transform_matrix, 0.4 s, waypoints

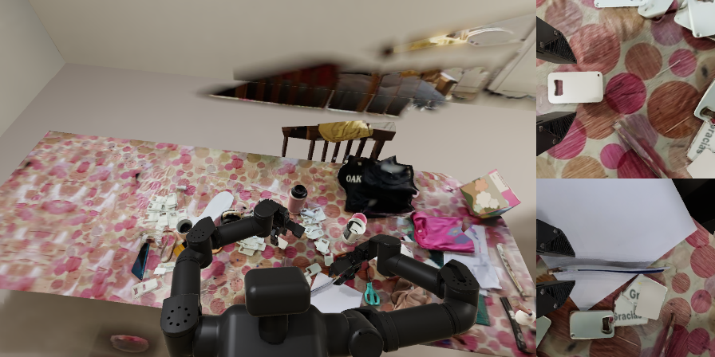R 274 -284 58, -16 30 -94, 88 47 0, 29. L 454 -59 47, -8 -11 -99, -82 57 0, 57. Camera -97 33 1333, 57 -3 -82, 0 -100 3
right matrix: -0.443 0.882 -0.161 0.274 0.829 0.472 0.300 -0.284 0.341 -0.001 -0.940 0.058; gripper: 0.029
left matrix: -0.565 -0.821 -0.078 0.454 -0.814 0.571 -0.111 -0.059 0.136 0.000 -0.991 0.047; gripper: 0.057

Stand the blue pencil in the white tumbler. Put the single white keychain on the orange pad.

right matrix: -0.432 0.889 -0.154 0.268 0.835 0.459 0.304 -0.284 0.341 0.003 -0.940 0.025; gripper: 0.028
left matrix: -0.545 -0.836 -0.069 0.455 -0.829 0.549 -0.108 -0.061 0.128 -0.002 -0.992 0.011; gripper: 0.056
